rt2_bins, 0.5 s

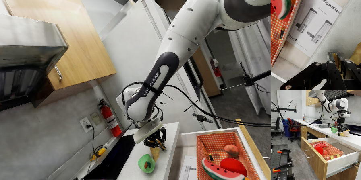R 693 46 17, -12 -16 -98, 80 57 -19, 8. Camera 361 455 378, 63 -77 -8, -72 -54 -44

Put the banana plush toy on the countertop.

0 128 128 129 128 128 127 159
